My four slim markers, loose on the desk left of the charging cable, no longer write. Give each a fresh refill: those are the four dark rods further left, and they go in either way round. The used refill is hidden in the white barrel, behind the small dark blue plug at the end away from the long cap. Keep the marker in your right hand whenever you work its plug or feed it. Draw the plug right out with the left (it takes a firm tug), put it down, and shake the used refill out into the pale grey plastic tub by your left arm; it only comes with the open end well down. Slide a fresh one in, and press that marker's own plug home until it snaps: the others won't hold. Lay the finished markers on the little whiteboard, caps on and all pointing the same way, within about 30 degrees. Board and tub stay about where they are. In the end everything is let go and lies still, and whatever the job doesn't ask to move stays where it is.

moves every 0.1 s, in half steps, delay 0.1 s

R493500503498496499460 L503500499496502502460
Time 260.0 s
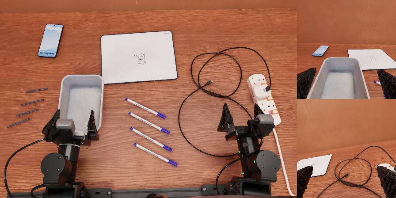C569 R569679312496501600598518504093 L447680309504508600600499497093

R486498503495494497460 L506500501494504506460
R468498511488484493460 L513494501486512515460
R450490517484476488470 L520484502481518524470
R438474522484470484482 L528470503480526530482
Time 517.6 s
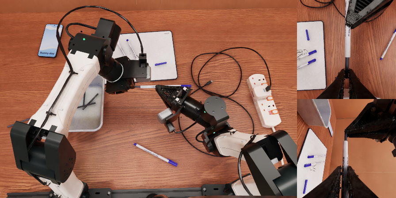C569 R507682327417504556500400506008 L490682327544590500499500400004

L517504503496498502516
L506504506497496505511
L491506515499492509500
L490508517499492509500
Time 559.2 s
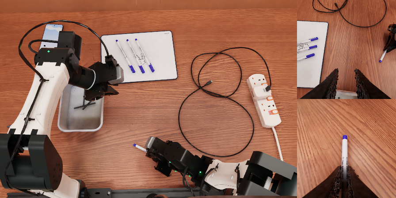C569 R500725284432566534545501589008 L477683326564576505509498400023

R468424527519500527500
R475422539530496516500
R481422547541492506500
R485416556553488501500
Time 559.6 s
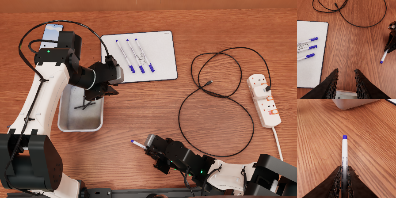C569 R498719287429559538545497589008 L477683326564576505509498400023

R489416561559486498500
R496424561561484495500
R500428558562484493500
R499426557562482493500
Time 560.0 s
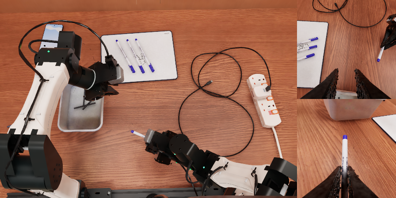C569 R499713295429553547539474588008 L477683326564576505509498400023

R497422556564480494500
R496420554564480494500
R494420550562478493500
R495424548563476491500
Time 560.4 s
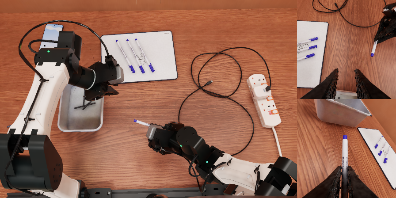C569 R502707304430544556531448580008 L477683326564576505509498400023

R495424548563476491500
R495428548562476490500
R497434545558476488500
R497434545561476487500
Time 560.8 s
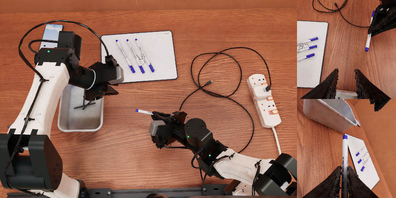C569 R504700312428533561522427565008 L477683326564576505509498400023

R496432542561476487500
R496434542561476487500 L509500501
R497434540561476487500 L517500503
R496438535558478488500 L533500503500502500500
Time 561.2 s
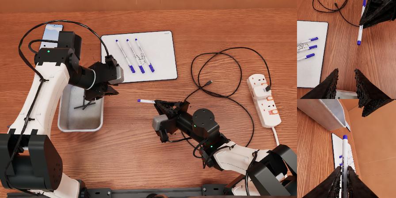C569 R506694320425522563511411545008 L477683326564576505510498400023

R495444527551480488500 L544500505
R494450522543482491500 L547500503
R494454515533484496500 L533500503
R493456512529486499500 L527502502
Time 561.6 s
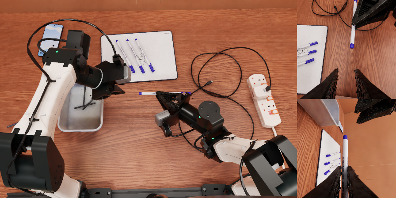C569 R507690325422515561503404527008 L483683326564576504508499400023

R494458510526488499500 L526502504
R495458513526490499500 L527502502
R496458511525490501500 L527502502
R496460511522492502500 L524502503499502502500
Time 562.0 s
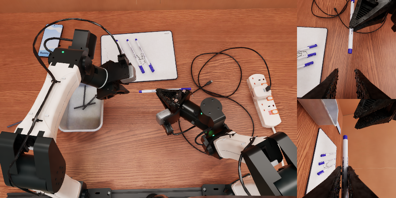C569 R507688327421512560499402519008 L486683327564576505509498400023

R496462511522492502500 L523502504
R497462512522492502500 L522502506
R497464510520492502500 L518502509
R496466507515494502500 L514500511
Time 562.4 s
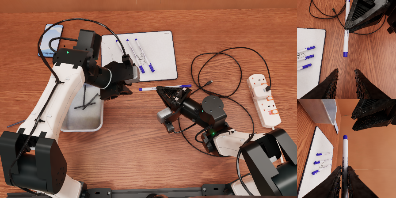C569 R508687328420510559498401514008 L488683326564577503509497400023

R493466503514494504500 L510500511
R495466504512494503500 L510500511
R495468504511496504500 L510500511
R495466504511496504500 L510500511
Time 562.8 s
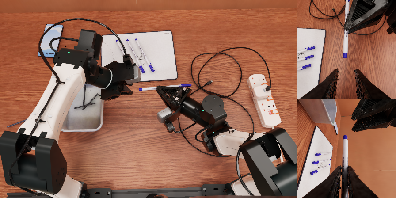C569 R507687328419509558497401512008 L489683326564577503509497400023

R496472502510496503500 L508500510
R499480502508498502500 L505502508
R500484500505498503500 L502502504
R501488498
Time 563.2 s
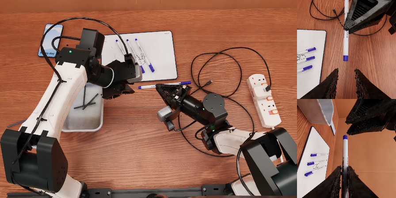C569 R507684329418507557498400509008 L490683327564577504508498400023

R500492500
R500494500
R500496500
hold
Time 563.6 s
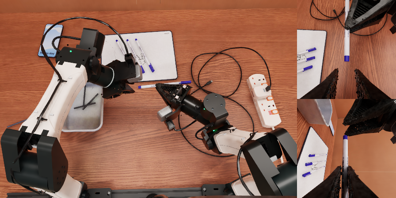C569 R507683329418506557499400508008 L490683327564577504508498400023

hold
hold
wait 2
L507500500
L513502501499502497500
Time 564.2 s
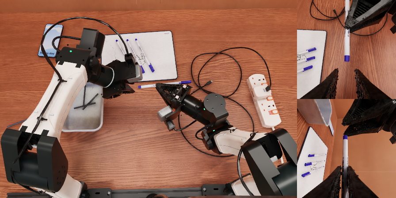C569 R507683329418505557499400508008 L490683327564577504508498400023

L518502501
L512502500
L513498501
L516496500
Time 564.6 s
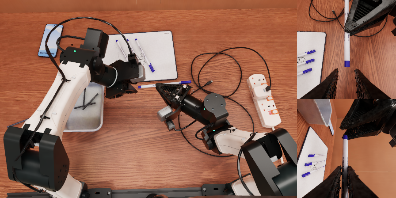C569 R507683329418505557499400508008 L492684327564577503507498400023

L514496499
L508498498
hold
hold
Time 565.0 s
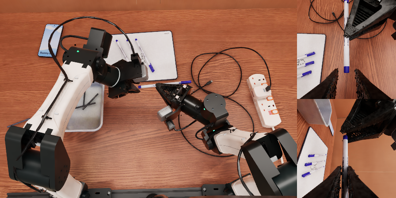C569 R507683329418505557499400508008 L494684327564577503507498400023

hold
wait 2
L502500501500500500495
L502500501500500500495
L500500500500500500490
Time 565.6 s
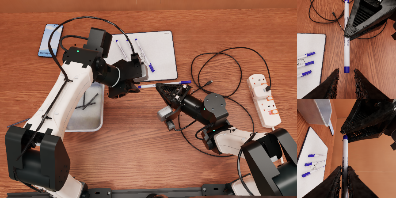C569 R507683329418505557499400508008 L494684327564577503507498400020

L500500500500500500491
L500500500500500500493
L500500500500500500494
L500500500500500500495
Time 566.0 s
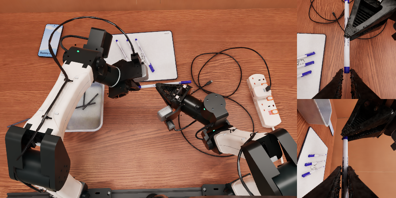C569 R507683329418505557499400508008 L494684327564577503508498400008

L501500498500500500495
L501500498500500500495
L500500500500500500495
L492500498500500500505
L485500498
L476500497
L468500495
L459500494
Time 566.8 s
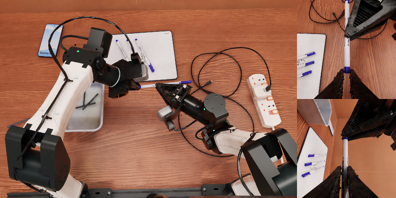C569 R507683329418505557499400508008 L494684327564576503508498400007

L451500496
R505502503 L445500498
R509504508 L441502502505500503500
R514506511498508499500 L433504502507498504500
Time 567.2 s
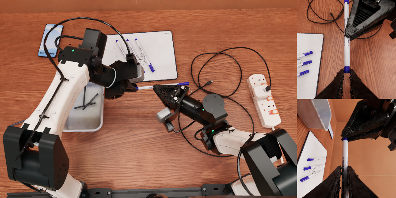C569 R505682327415504553500400507008 L492683326567574500506495400007

R517508515498510499500 L430506505508498507500
R520512517497512498500 L433508507508496510500
R524516519495514497500 L430512507508496514500
R527516521495514497500 L426514507507494516500
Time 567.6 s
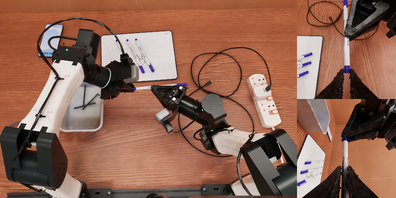C569 R503681326414503551500400505008 L490681325571571499503495400007

R529518522495516497500 L425514509506492517500
R532518524495518497500 L422516510506492517500
R533520527495520497500 L421516511508492518500
R521514515497512498500 L449512500505498515500
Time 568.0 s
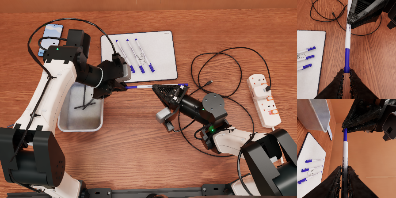C569 R505681327415503553500400506008 L483682326569573502507496400007

R510512503497506498500 L469506493504502509500
R500512496 L475502492501502505500
R497510493 L478500494
R497506493 L484500495
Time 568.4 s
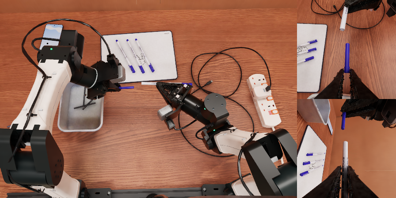C569 R507682329419504558500400507008 L479684326566575502507497400007

R496504495 L488500497
R496504495 L488498497
R496502495 L488498497
R498502496 L488498497
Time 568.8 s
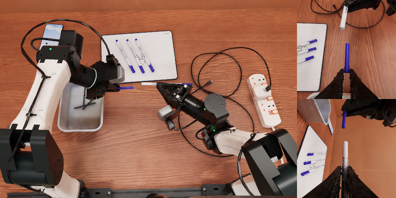C569 R507682329419505558500400507008 L478684326566576502507497400007

L491498499
L494498499
L497498498
hold
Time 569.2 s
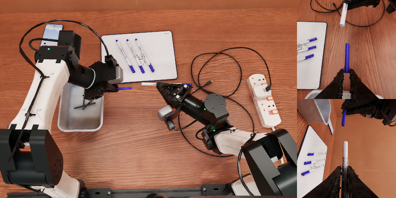C569 R507683329419505558499400507008 L477684326565576502506498400007

hold
hold
hold
hold
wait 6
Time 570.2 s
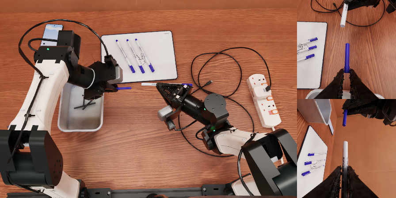C569 R507683329418505558499400508008 L477684326565576503506498400007

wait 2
L508506510500496500500
L514512523500494500500
L528524542498488499500
L539538556497484498500
L547548558489482498500
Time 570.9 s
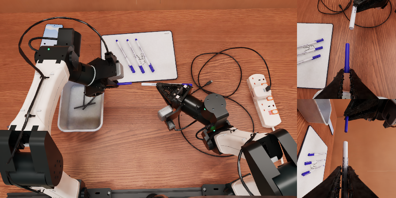C569 R507683329418505558499400508008 L478683331565575510510504401007

L547558558485480498500
L547558563485478498500
L548554568487478499500
L539544551487482499500
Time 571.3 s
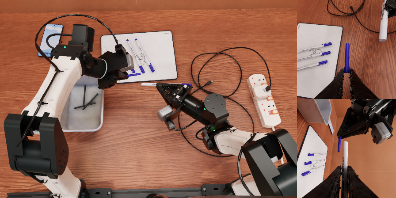C569 R507683329418505558499400508008 L485690341565574515518503402007

L540544554488482500500
L542544562491480499500
L549550574494480499500
L539548551491484499500
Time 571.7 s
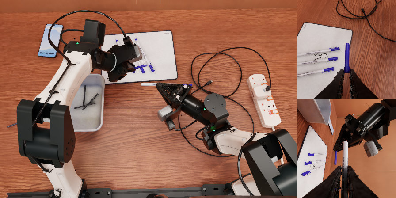C569 R507683329418505558499400508008 L490694351565574519526502404007

L539550551490482501500
L545548562493480500500
L551554575494480499500
L541552552491484499500
